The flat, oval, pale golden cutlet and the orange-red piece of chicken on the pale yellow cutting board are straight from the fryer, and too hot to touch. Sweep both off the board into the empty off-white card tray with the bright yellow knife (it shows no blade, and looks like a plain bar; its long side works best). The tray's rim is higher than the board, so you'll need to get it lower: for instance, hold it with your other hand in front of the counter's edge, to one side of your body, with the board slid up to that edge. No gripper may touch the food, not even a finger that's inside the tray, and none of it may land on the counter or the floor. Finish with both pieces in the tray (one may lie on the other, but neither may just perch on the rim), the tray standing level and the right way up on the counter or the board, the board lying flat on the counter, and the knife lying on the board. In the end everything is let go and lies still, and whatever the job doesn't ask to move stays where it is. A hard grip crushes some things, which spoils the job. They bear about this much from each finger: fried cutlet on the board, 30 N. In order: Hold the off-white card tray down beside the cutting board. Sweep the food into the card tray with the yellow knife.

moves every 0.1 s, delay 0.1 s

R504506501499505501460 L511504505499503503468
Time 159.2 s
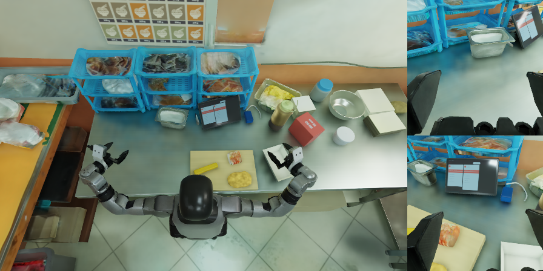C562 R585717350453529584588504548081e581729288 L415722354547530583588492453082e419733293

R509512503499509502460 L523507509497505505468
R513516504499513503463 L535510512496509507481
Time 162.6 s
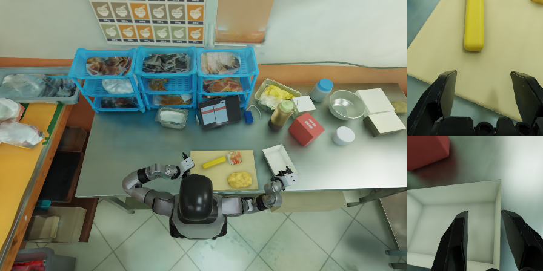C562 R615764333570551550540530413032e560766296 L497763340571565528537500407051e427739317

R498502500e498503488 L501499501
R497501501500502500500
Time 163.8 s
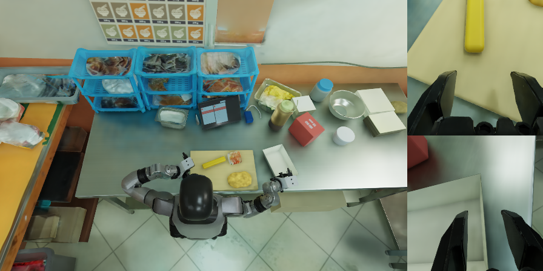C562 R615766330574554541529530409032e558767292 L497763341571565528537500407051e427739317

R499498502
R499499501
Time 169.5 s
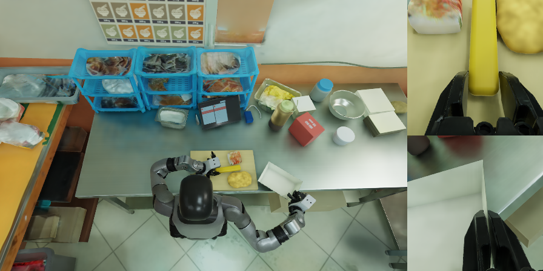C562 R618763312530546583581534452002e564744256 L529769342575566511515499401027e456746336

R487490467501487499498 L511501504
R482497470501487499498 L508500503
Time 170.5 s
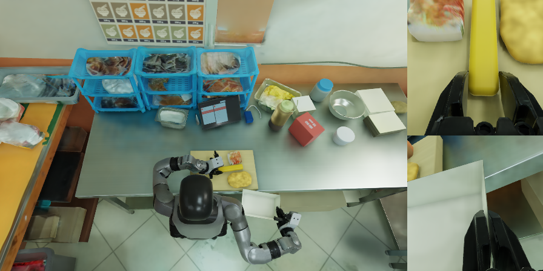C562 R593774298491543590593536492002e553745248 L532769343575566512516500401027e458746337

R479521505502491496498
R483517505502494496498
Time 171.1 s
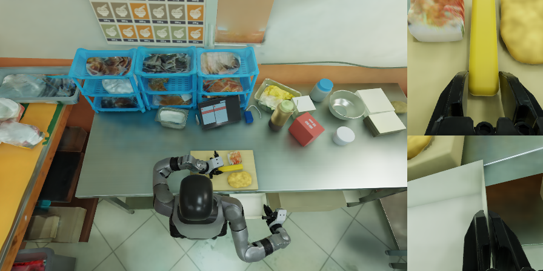C562 R583783302479542588594532506002e550749249 L532769343575566512516500401027e458746337

R498500502
R499500501501502498498
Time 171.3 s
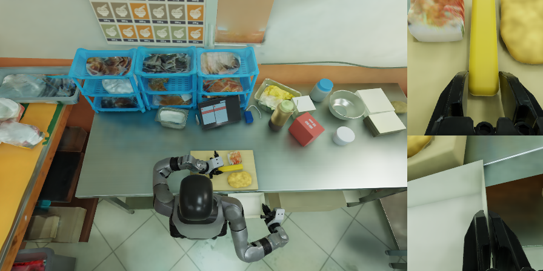C562 R582784303479542589594532507002e549749249 L532769343575566512516500401027e458746337

hold
R501500498
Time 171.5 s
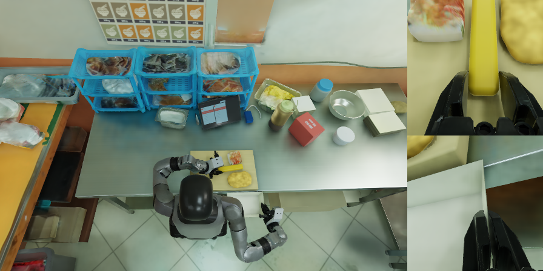C562 R581784304479541589594532507002e549750249 L532769343575566512516500401027e458746337

R501500500
R500501500e499495496
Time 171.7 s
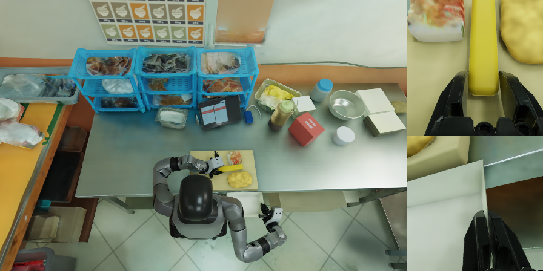C562 R580785304479541589595532507002e548750249 L532769343575566512516500401027e458746337

R502500499e500494497
R503497497
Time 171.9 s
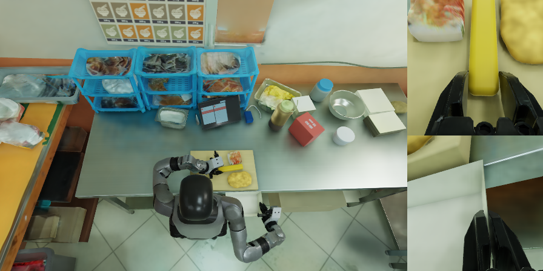C562 R579786305479542588595532507002e548750249 L532769343575566512516500401027e458746337

R506495497
R506495496
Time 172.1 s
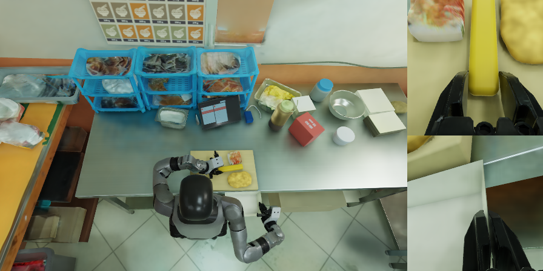C562 R579786305479542589595532507002e548749248 L532769343575566512516500401027e458746337

R506496496
R506496496
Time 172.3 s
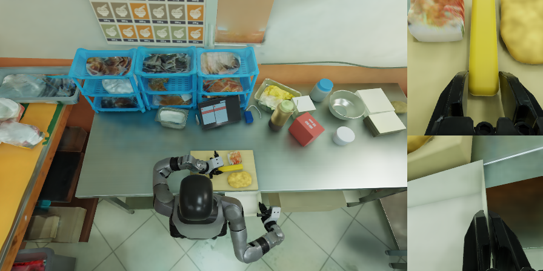C562 R579785305479541589595532507002e548749248 L532769343575566512516500401027e458746337

R506497497
R505498497
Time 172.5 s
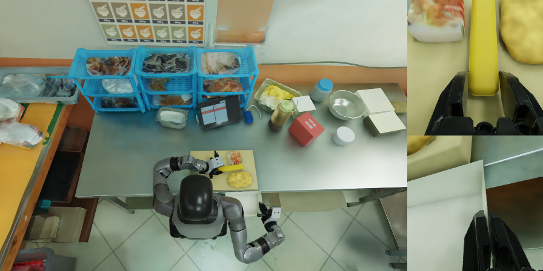C562 R580785305481541589595531506002e548749248 L532769343575566512516500401027e458746337

R503499498
R501499499
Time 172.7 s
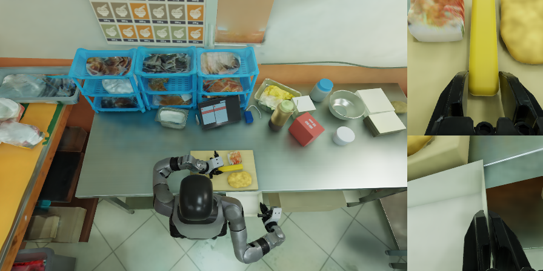C562 R580785304482541589595531505002e548749248 L532769343575566512516500401027e458746337

hold
hold
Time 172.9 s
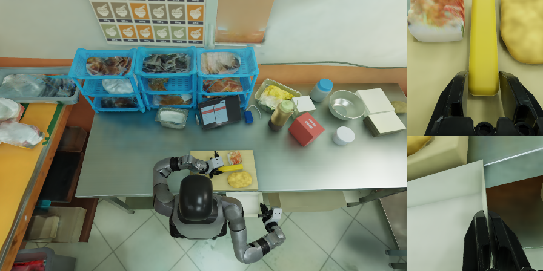C562 R580784304482541589595531505002e548749248 L532769343574566512516500401027e458746337

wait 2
L499503499
L498506499
L499507496501501500490
L499507494501502500490
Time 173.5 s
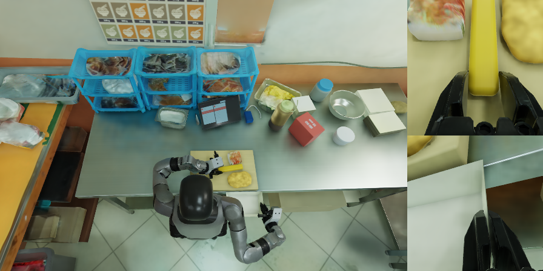C562 R580784304482541589595531505002e548749248 L531770342574566512516500401027e458747336

L501505490500505500490
L503503487500507500490
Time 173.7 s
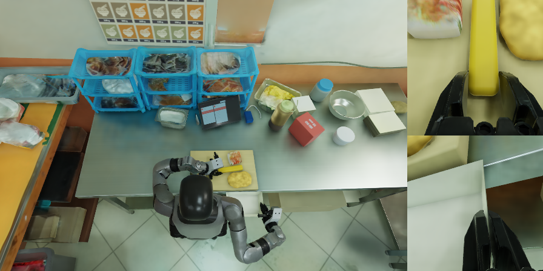C562 R580784304482541589595531505002e548749248 L532771341575565511514501401027e458747336

L505502485500508501490
L506501482500510501490
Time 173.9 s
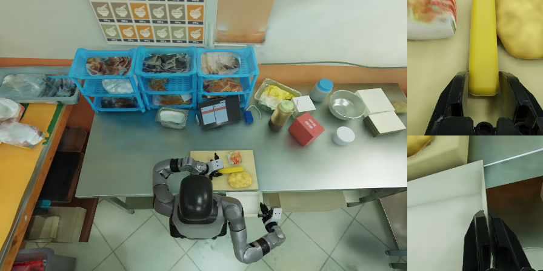C562 R580784304482541589595531505002e548749248 L532771340575566509511501401027e458747336

L506502482499509501490
L505502483500507500490
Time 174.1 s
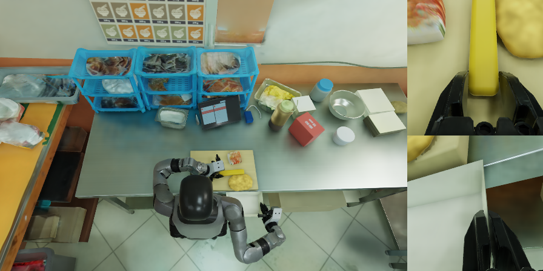C562 R580784304482541589595531505002e548749248 L533771337575566505506501400027e459747337

L504501483499504500490
L503501483
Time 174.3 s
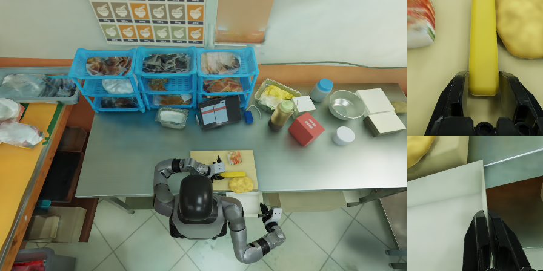C562 R580784304482541589595531505002e548749248 L534771335575566503503502400027e460747337

L502502483
L500502482
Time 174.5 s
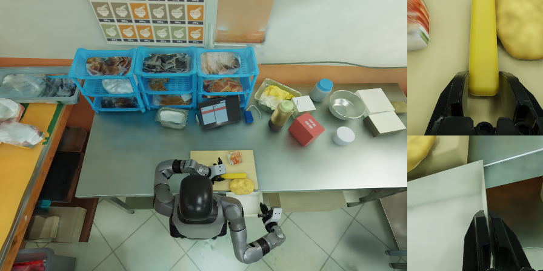C562 R580784304482541589595531505002e548749248 L535771333576565504503502400027e461748336

L499502482
L499501481
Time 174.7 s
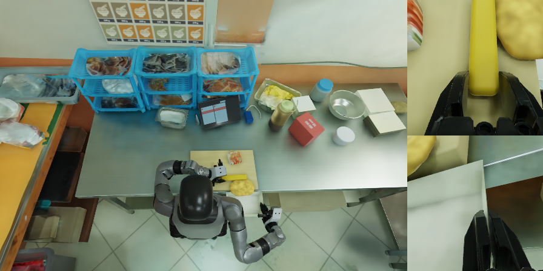C562 R580784304482541589595531505002e548749248 L535771331576565504504502400027e462749336

L499496486
L498491490
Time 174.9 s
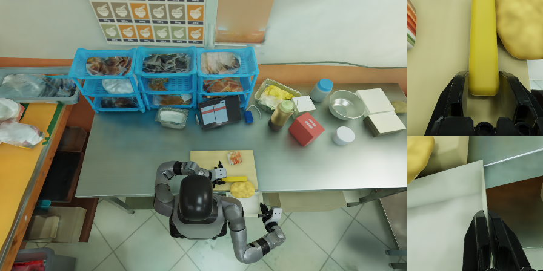C562 R580784304482541589595531505002e548749248 L535771328576565503502501400027e463749336

L497479500
L498468506
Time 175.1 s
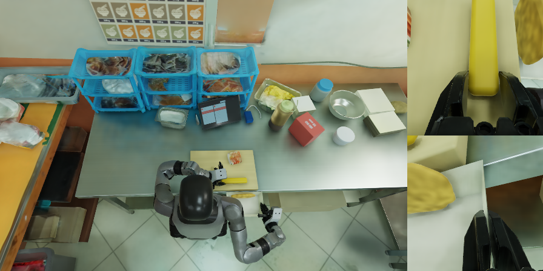C562 R581785304482542589595531505002e548749248 L535768328575566503502502400027e464746337

L496466519
L494469531498497500490
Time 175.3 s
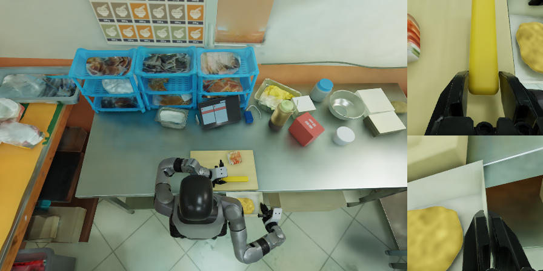C562 R580785304482542589595531505002e548749248 L535761330576565502500503400027e464742339

L493480539498496500490
L494488541499495499490
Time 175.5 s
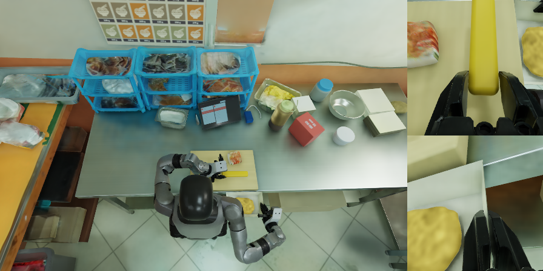C562 R580785304482542589595531505002e548749248 L534757336575566502502501400027e463738340

L494494544500494500490
L493496545500494500490
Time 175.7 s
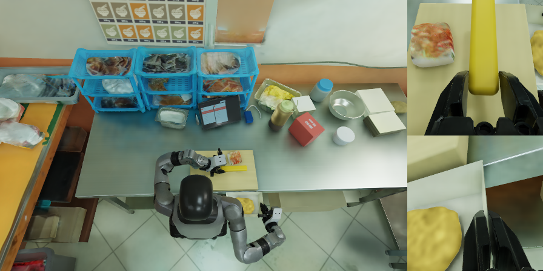C562 R580785304482542589595531505002e548749248 L533756343575566504505500400027e461737340

L493497546500495499490
L493499547501494499490
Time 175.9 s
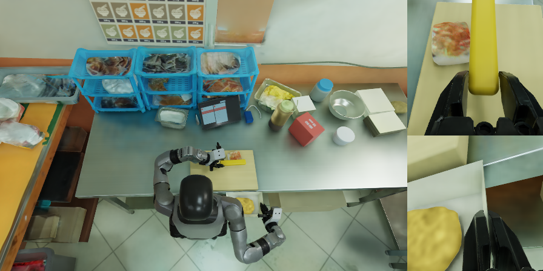C562 R580785304482542589595531505002e548749248 L532756350576565505507499400027e460735340

L495500535501495500490
L495503532501496500490
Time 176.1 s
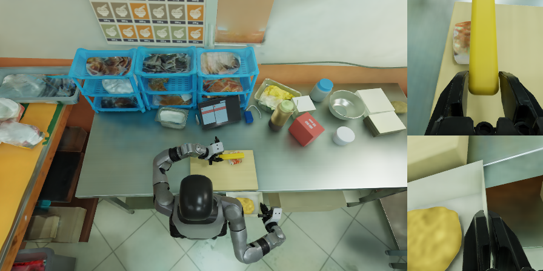C562 R580785304482542589595531505002e548749248 L531756357575565508511500401027e460733340

L495505531500497500490
L494505533501496500490
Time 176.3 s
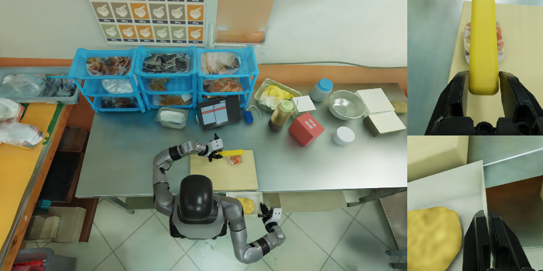C562 R580784304482542589595531505002e548749248 L531757361575565508512499401027e460733341

L495503525501497500490
L496505518501497500490
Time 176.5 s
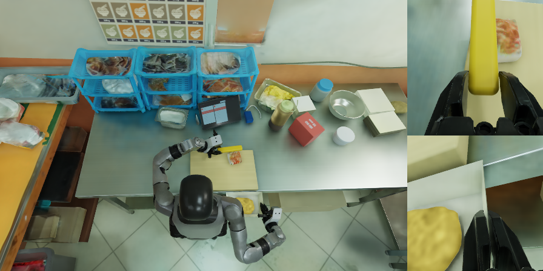C562 R580784304482542589595531505002e548749248 L530758366575565510514499401027e460732341

L498507513
L499508511
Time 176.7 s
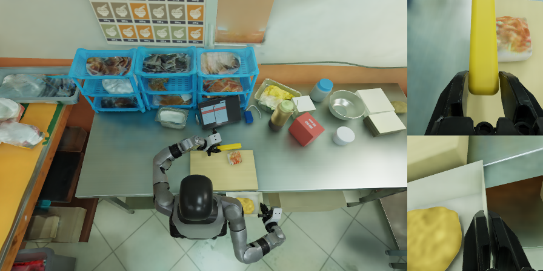C562 R580784304482542589595531505002e548749248 L530759368575565511515500401027e460732341

L498508510
L498506508
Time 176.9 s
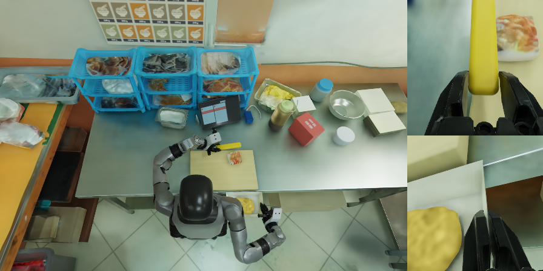C562 R580784304482542589595531505002e548749248 L530760370575565512515500401027e461733341

L498506504
L499507501
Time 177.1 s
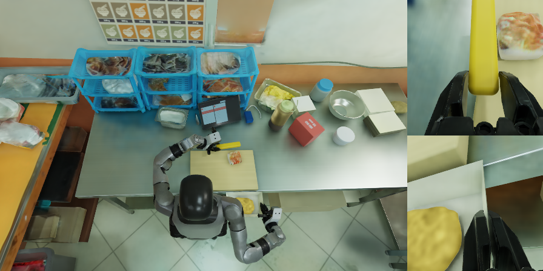C562 R580784304482542589595531505002e548749248 L529761371575565512515500401027e461733341

L499508500
L500507500
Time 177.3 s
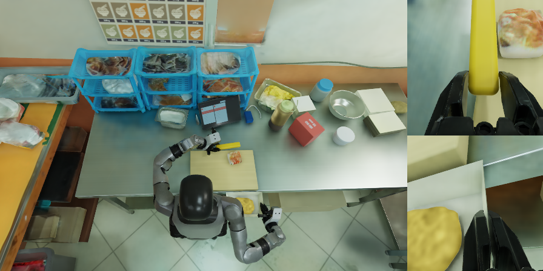C562 R580784304482542589595531505002e548749248 L529763371575565511516499401027e461734341

L500504500
L500501500
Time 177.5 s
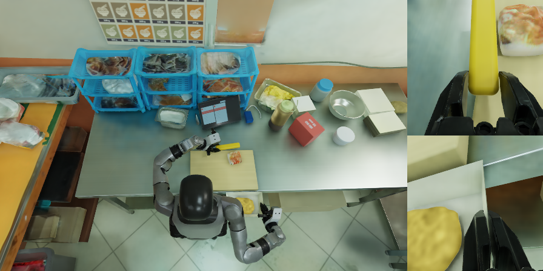C562 R580784304482542589595531505002e548749248 L529764371575565511515500401027e461734340

hold
hold
